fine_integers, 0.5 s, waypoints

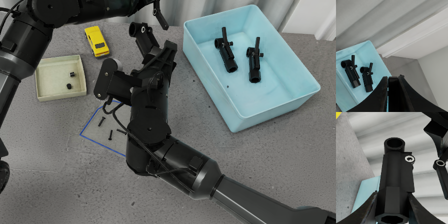R 387 -35 243, 95 -8 -30, 26 -34 90, 30. L 494 -28 307, 55 -79 -25, -34 -49 80, 9. Camera 0 -3 714, 50 -10 -86, -2 -99 11
38748,-3508,24252,17376,11380,11975,2999,49431,-2793,30715,19105,181,8329,899

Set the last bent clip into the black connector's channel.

38754,-3501,24227,17390,11389,11961,0,48999,-2040,29169,18932,275,8285,0
